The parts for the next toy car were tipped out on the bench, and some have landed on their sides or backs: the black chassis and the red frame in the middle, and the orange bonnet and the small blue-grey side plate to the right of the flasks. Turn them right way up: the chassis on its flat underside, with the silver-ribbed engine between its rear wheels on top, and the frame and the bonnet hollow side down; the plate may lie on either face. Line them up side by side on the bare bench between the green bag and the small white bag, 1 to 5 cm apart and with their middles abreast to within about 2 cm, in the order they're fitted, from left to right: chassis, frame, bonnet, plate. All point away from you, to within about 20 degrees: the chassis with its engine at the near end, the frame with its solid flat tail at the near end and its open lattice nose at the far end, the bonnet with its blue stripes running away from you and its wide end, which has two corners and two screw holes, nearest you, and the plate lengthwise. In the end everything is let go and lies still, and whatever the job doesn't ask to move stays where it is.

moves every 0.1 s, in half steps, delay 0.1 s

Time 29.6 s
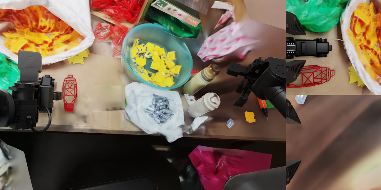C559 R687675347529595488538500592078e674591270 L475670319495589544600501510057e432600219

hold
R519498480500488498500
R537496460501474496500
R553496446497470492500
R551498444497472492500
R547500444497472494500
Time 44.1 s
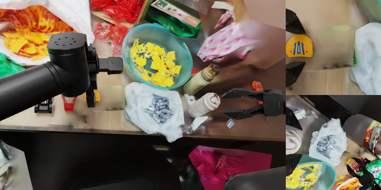C559 R630637317436576513457450575053e690553240 L515678327520598502512500401064e454598261

R548522506499498480500 L476428499e475478487
R542520505498498484500 L478436499
R546528504497498479500 L464448497
R554536505497498475500 L451462492
R556540505499500476500 L443470489502496500500
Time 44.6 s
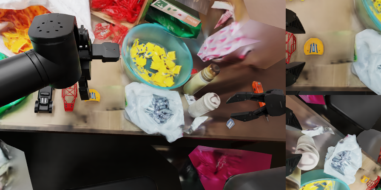C559 R645646318454588509445463575053e690554241 L505663326520598503512500401064e446591257

R554544505499500474500 L445474489
R550546502499500474500 L445476487
R544546502499500476500 L443478487
R546548502499500476500 L443478489500498500500
R546548502501498476500 L443480489
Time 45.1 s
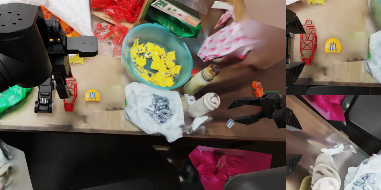C559 R658657318474596509439477576053e690555242 L492658323520598504514501401064e439587249

R544548502501498476500 L443480487502498502500
R544550500499500476500 L441482487
R523530497498500486500 L467488494
R519526496500500488500 L470490496500498500500e492504481
R528530502500500484500 L467488494e491502479
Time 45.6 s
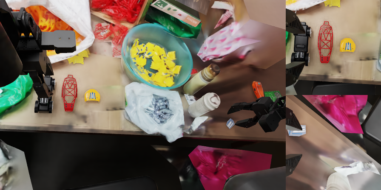C559 R668668319493599509435489575053e690558244 L479654320519598504515501401064e434584242

R527532497498500486500 L461490493
R512518500499500492500 L478494495
R512516500501500494500 L482496496500498500500
R514518500501500494500 L482494496
R512518498499500494500 L480494496
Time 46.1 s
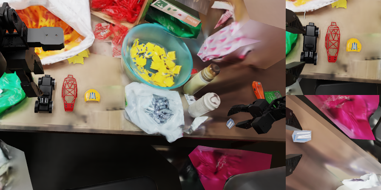C559 R674674319503600509434496575053e689561245 L472652319519598504516501401064e432584238

R510514499499500494500 L486496496
R510510501501502494500 L486496496
R510510501 L488496498
R508510499499500496500 L488496498
R510512499 L488496498502498500500
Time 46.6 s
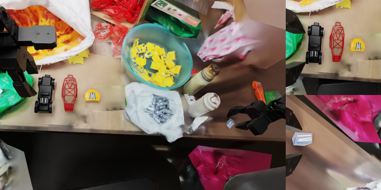C559 R676677319508599509434499575053e689562246 L469652318519598504516501401064e431583236

R506508501501500496500 L490496499
R504502502 L496496499
hold
hold
hold
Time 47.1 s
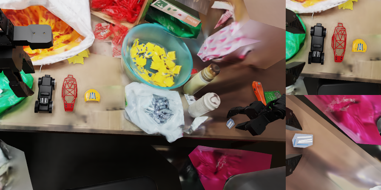C559 R677678319510599508434500575053e689563246 L467651318518598505517502402064e431583235

R502504498504500497500
R507508495509502491500
R503510490505502495500
R499512492
R502510500
R502512500
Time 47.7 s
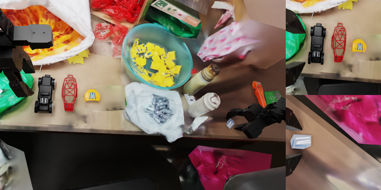C559 R678680318513598512435499576053e690562245 L468651318518598505517502402064e431583235

R502512500
R502512498
R502512500
R500500500
R500500500
